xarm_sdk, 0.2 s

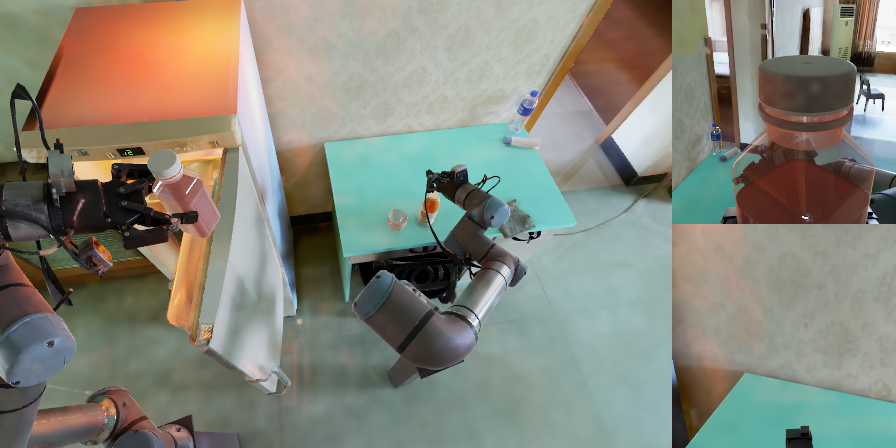R 472 -605 347, 88 9 -46, 11 -99 1, 0. L 245 62 853, 5 -91 -40, -100 -6 0, 68. Camera -138 -43 1331, 47 -17 -86, -35 -94 0
right.set_servo_cartesian([471.6, -604.5, 346.9, 179.0, -62.7, 7.0])
right.set_gripper_position(4)
left.set_servo_cartesian([245.1, 62.2, 853.0, -179.5, -66.1, -87.1])
left.set_gripper_position(658)

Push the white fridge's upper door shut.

right.set_servo_cartesian([477.2, -593.9, 343.0, 179.2, -62.3, 8.2])
right.set_gripper_position(2)
left.set_servo_cartesian([245.3, 63.0, 852.7, -179.5, -66.1, -87.0])
left.set_gripper_position(278)
